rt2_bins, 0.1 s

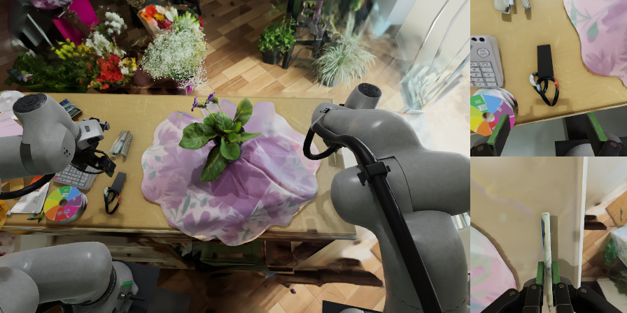R 629 -308 31, 0 0 -100, 13 -99 0, 8. L 313 489 172, -1 0 -100, -5 -100 0, 86. Camera 11 -18 976, 47 9 -88, 18 -98 0

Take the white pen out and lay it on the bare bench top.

0 130 128 127 128 128 128 254 128 128 128 128 128 128 1
